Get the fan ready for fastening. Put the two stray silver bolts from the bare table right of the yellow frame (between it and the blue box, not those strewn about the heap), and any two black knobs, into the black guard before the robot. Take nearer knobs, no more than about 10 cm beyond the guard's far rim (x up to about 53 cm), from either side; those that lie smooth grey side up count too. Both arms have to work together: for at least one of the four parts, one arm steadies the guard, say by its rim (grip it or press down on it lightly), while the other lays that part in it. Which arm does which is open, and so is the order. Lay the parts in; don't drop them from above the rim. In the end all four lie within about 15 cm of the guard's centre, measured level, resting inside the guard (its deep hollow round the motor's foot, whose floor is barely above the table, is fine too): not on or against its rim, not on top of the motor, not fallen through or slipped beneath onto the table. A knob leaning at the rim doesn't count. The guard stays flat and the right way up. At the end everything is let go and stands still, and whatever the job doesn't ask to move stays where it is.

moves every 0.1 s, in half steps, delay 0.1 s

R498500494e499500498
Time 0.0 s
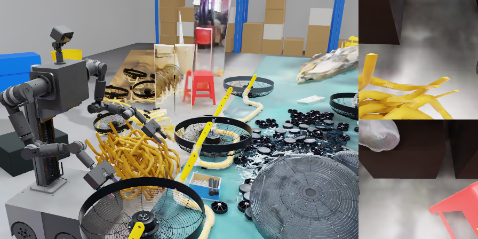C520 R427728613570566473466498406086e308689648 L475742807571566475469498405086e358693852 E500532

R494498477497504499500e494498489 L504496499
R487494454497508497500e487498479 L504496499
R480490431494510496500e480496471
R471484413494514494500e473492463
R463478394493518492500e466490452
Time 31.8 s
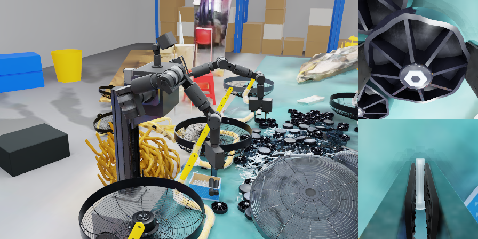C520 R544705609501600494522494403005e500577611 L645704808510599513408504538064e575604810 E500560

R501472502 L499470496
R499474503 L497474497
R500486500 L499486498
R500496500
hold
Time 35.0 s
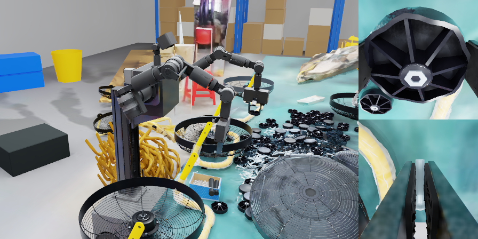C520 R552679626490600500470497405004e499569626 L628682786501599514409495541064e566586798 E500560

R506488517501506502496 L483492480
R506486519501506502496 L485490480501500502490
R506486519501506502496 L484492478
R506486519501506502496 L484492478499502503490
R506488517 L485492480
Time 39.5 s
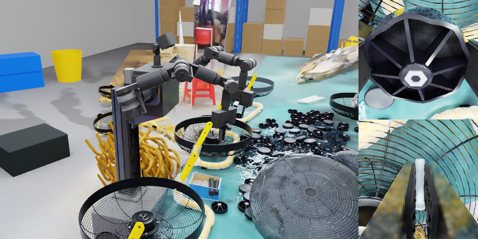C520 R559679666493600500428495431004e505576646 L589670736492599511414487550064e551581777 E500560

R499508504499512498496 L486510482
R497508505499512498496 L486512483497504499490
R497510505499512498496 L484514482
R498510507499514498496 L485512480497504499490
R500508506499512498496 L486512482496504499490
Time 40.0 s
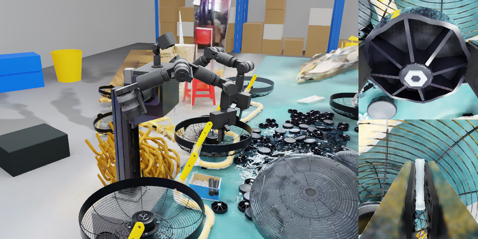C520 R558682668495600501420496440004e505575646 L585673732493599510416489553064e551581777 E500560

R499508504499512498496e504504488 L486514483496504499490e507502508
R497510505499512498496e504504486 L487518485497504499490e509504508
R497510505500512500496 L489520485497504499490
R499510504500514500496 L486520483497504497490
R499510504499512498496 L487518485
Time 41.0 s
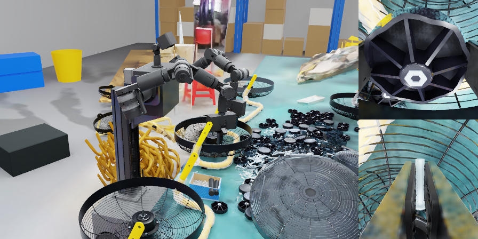C520 R557687670498600500408498462004e506576646 L578682724497600504420495559064e552583777 E500560

R497514505500510500496 L493522492
R497516505500512500496 L493524492497502499490
R499516503499512498496 L494522494
R499514503499510498496 L496518493497502499490e513512506
R499512503500508500496 L496518495e513514506
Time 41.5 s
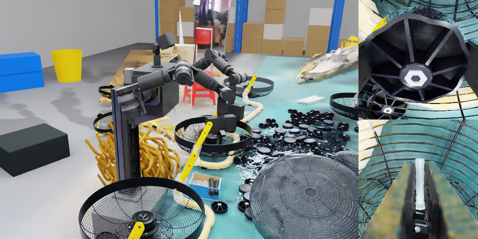C520 R557691671499600500404499472004e507577645 L577688721498600502421497561064e552585776 E500560

R499512503500508500496e505506490 L497518497
R499508503500506500496e506506485 L497512497499502498490
R499508503502504499496 L497512497
R498512501 L499512498
R500512500499502498496 L499512498e513514506
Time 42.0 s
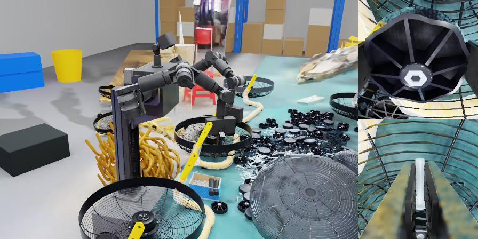C520 R557693672499600501403499478004e508579644 L576692720499600501422498562064e554587777 E500560

R500510500 L499510498e513514508
R500508500500502500496 L500510500
R500508500 L500508500
R498508501500502500496 L497508499
R500506500e506508487 L497508499
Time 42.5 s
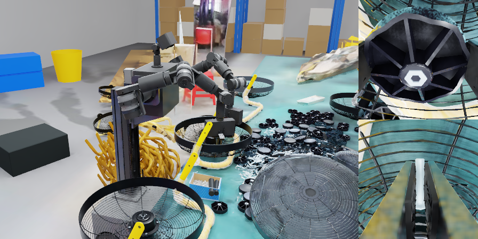C520 R557696672500600501402500479004e508580644 L575694720499600502422498562064e555590777 E500560

R500504500e506508485 L500506500
R500506500500502500496 L500506500
R500506500 L500506500e511510509
R498506501 L500506500498502501490e511512509
R498506501 L500506500
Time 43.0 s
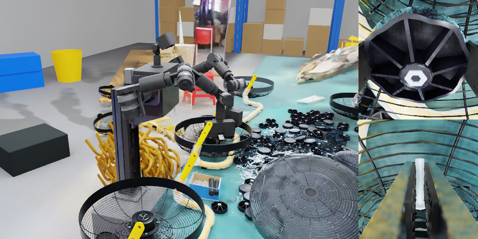C520 R556697672500600501402500481004e509581643 L575696720499600501422498563064e556591777 E500560

R500506500500502500496 L500506500
R501504502 L499506498
R501504502e506508487 L499508498
R500506500500502500496e506510485 L500508500
R499506498 L500506500
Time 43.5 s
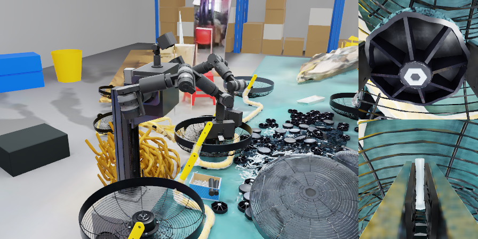C520 R556699672500600500402500482004e510582642 L575697719498600500422499563064e557592778 E500560

R500502500500502500520 L502502499500500500516
R500500500500500500520 L501502502500500500516e508508506
R500500500500500500508 L501502502502500499509e506508506
hold
hold
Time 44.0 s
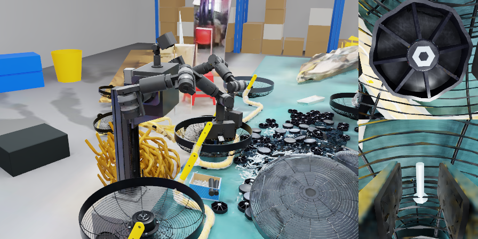C520 R556699672500600500401500483024e510583641 L575698720499600501422499563079e558593778 E500560

hold
hold
hold
hold
hold
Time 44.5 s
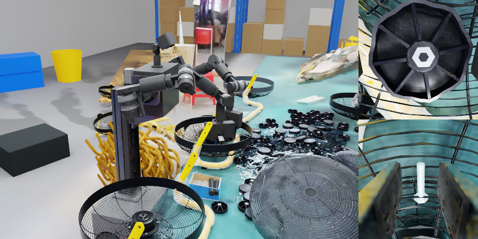C520 R556699672500600500401500483024e510583641 L575698720499600501422498563079e558593778 E500560

hold
R497488499 L501490502
R494478500 L503478501
R494472502499502498500 L504472501
R496470501 L503474501
R497472499 L503476501
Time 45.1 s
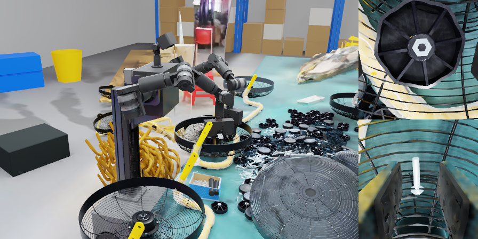C520 R555695672500600500401500484024e508580641 L576694720499600502422498563079e557592779 E500560

R491476499499504498500 L504476501499502498500
R485476501499506498500 L508474504
R485476501499506498500e486478488 L508474506
R487476498499506498500e486478488 L508474504
R487476498499504496500 L508476504
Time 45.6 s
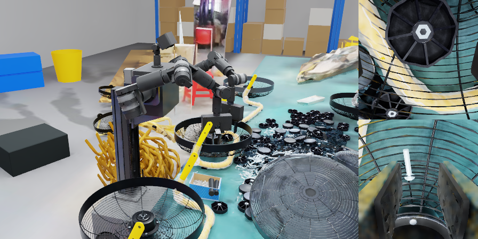C520 R552689672502600500401501488024e505574640 L577688721500600501423499564079e557588781 E500560

R483478499499506496500 L508478506e507494515
R481480500499506496500 L511478507499500498500e508494516
R480482498501506496500 L513480508
R480482498501508496500 L513480508
R483480499499508496500 L511480507499500498500
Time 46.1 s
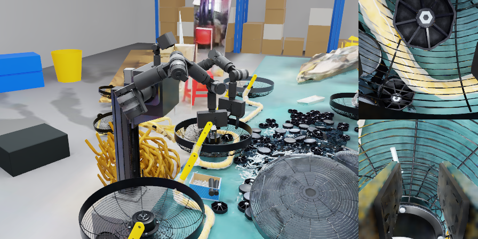C520 R547683672505600499400505494024e499566639 L580681723500600501423500564079e558586783 E500560

R480482498499508496500 L513480508
R478484497499508496500e482480489 L516482511499500498500
R478486497499508496500e482482489 L516482511
R478486497501508496500 L518482511499500498500
R478486497501508496500 L516484510
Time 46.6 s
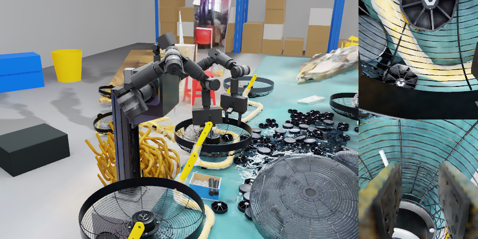C520 R541679671508600498400508502024e494561639 L583677725502600501423501564079e558584786 E500560

R480486496499508496500 L516486511499500498500
R477488495499508496500 L519488513497498497500
R475488494501510496500 L520488515
R477488493501510496500 L520486515
R477488495501508497500 L519488513499498498500
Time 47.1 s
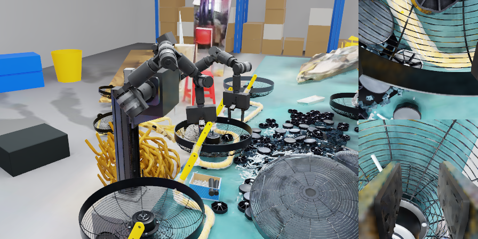C520 R535676670511599497401511510024e487555639 L588674728504600499422503563079e559582790 E500560

R477488495501510497500 L519492513497496499500
R478490490499510496500 L520494515
R478490490499510496500 L520494517497496499500
R476490491501510496500 L520492515497494499500
R476490491501510496500 L520492515
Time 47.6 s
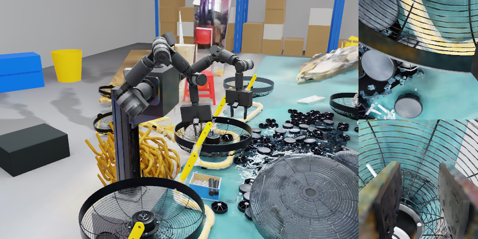C520 R528673668514599496403515519024e479550639 L593671732504600497420505560079e561581794 E500560

R479492488501510496500 L520496517497496499500
R479492486501510497500 L520500517496494499500
R479492486501510497500 L520500517496492499500
R479492486501512497500 L520500517496492499500
R480492485501510497500 L520500517496494499500
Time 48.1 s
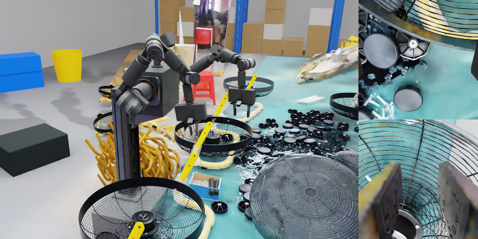C520 R523671665516599495405517528024e473547639 L598671736505600495417507556079e562581799 E500560

R482494483501510497500 L518502517496494501500
R483496480501510497500 L518504517496492501500
R482498478501510497500 L518504517496492501500
R482498478501512497500 L520506517496492501500
R483496480501510497500 L518506517496492501500
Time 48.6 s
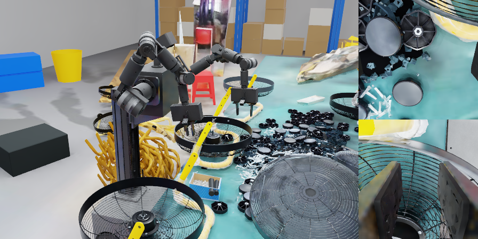C520 R517670660517598495409518538024e467545637 L603671741505599491414509550079e564581804 E500560

R487498479502510499505 L516506518496492501500
R490502476503510501505 L518506517496492501500
R489504474502510499500 L518508517496492501500
R487504475502510499500 L518508517494492502500
R490504476503508501500 L518508515494492502500
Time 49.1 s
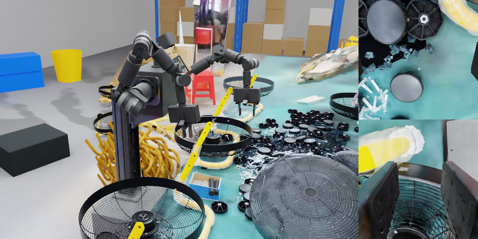C520 R514671654517598495413518546028e463544633 L608673745505599488410510543079e566583809 E500560

R494508477503506501500 L516508516497490503500
R498510475503506501500 L516510518497490503500
R500512475501508504500 L518510517494492502500
R500514475501508504500 L518510517494492502500
R501512477503506501500 L516510516497492503500
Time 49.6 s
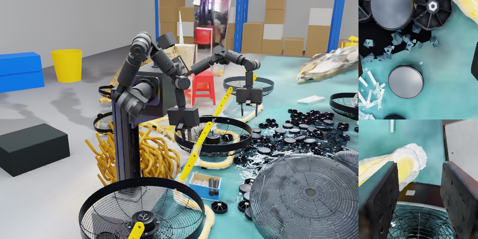C520 R513673647515599495416515552028e464545629 L613675749504599484407509535079e568585813 E500560

R504514480503504503500 L514510517497492503500
R506516481 L516510518497492503500
R508518480501502504500 L516510518497492503500
R508518480502502506500 L516512516497492503500
R506518481502502506500 L516510516497492503500
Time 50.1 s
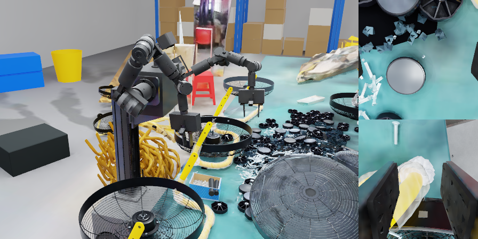C520 R515677642512599497418511555028e469548624 L617678754502598481404508527079e570589817 E500560

R507520483 L516512516495492504500
R510520486501502504500 L516512516495492504500
R512520486502502506500 L516514518497492503500
R512522486 L516512516497492503500
R510520486502500506500 L514512517497492503500
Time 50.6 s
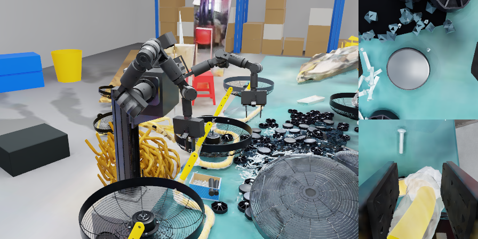C520 R517682638508600498418508556028e475551620 L621681758501597478402506520079e571592820 E500560

R511520488e524520477 L513514515497492505500
R511520488501500504500 L513514513497494505500
R510520491501500504500 L511514513497494503500
R508518493501500504500 L511514513499494503500
R508516493 L510512511499496503500
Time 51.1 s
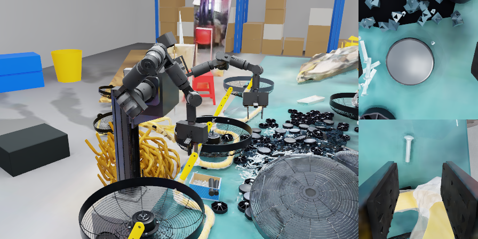C520 R520687634504600499418504557028e481556616 L625684761499597475401503514079e573596821 E500560

R508514493501500504500 L509510508499496503500
R504512494 L506508506
R503512497 L504508505498498501500
R503510497 L504510505
R503510497 L504510505498498501500
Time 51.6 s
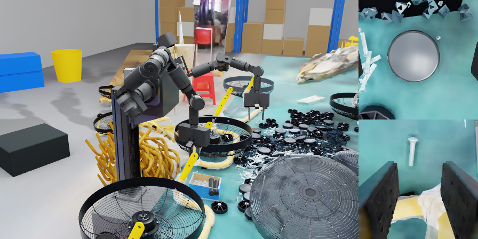C520 R522691633502600499418502557028e484559614 L626687763499597474401501511079e573599822 E500560

R503510497501498502500 L503508503
R504510499 L503508503
R504508499 L503508503501498502500
R501508497 L503506503
R501506497 L501506502
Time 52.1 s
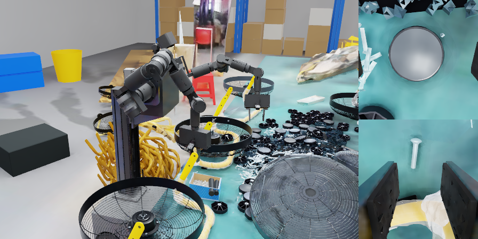C520 R523693633501600500417501556028e486561613 L628689765498596473400501509079e574601822 E500560

R502506499 L501506502
R502506499501500502500 L503506501
R502506499 L503506501498498501500
R501506497 L501504502
R501506497 L501504502
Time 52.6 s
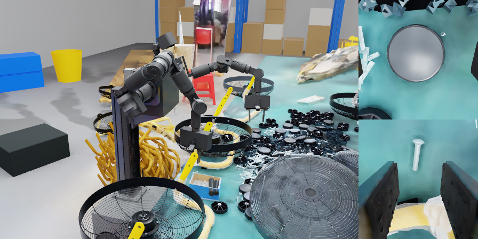C520 R523695632501600500417501556028e488562613 L628690765498596473400500509079e574602822 E500560

R502506499 L501506502
R502506499 L503506501
R502506499 L503506503501498502500
R502504499501500502500 L501504504
R502504499 L501504502
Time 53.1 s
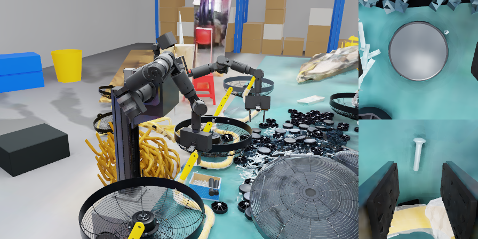C520 R524696632501600500417500556028e489563613 L628691765498596473400500507079e574603822 E500560

hold
hold
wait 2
R502512499 L499512503
R502522499 L500524506
R500526500 L501528508
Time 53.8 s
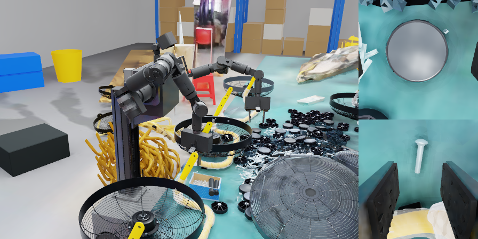C520 R524698632500600500417500556028e490565612 L628693766497596473400499507079e574604822 E500560

R500518500502498499500 L501520508
R500520500 L499520504
R500524500 L500524500
R500526500 L499528498
R500518500 L498520501
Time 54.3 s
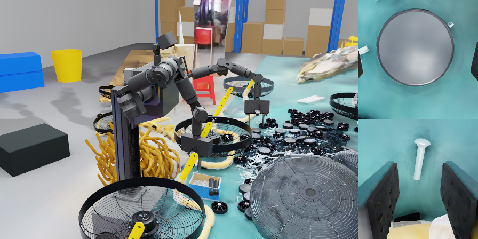C520 R524704632500600502417499555028e494569612 L628699767497596473400499507079e575607822 E500560

R500516500 L499520498
R500518500 L500526494
R500516500 L499528492
R500512500 L499526492
R500506500 L499514496
